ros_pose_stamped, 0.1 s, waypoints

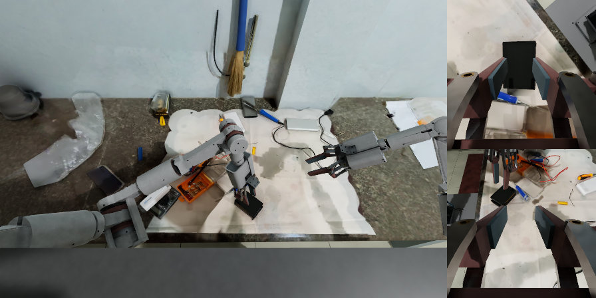R 448 -285 203, 5 70 -71, 100 -7 0, 38. L 392 -92 86, -22 -25 -94, -77 64 1, 35. Base. Head 0 56. Camera 116 1 806, 55 0 -83, 0 -100 0
right_pose: {position: {x: 0.4480, y: -0.2848, z: 0.2034}, orientation: {x: -0.676, y: -0.630, z: -0.281, w: 0.258}}
right_gripper: {position: 0.0377}
left_pose: {position: {x: 0.3917, y: -0.0918, z: 0.0857}, orientation: {x: 0.418, y: -0.892, z: 0.068, w: 0.157}}
left_gripper: {position: 0.0348}
base: {forward: 0.0000, left: 0.0000, turn_left: 0.000}
head: {pan: 0.000, tilt: 0.979}

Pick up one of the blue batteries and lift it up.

right_pose: {position: {x: 0.4473, y: -0.2849, z: 0.2034}, orientation: {x: -0.675, y: -0.627, z: -0.286, w: 0.263}}
right_gripper: {position: 0.0371}
left_pose: {position: {x: 0.3917, y: -0.0918, z: 0.0937}, orientation: {x: 0.419, y: -0.891, z: 0.069, w: 0.159}}
left_gripper: {position: 0.0349}
head: {pan: 0.000, tilt: 0.973}
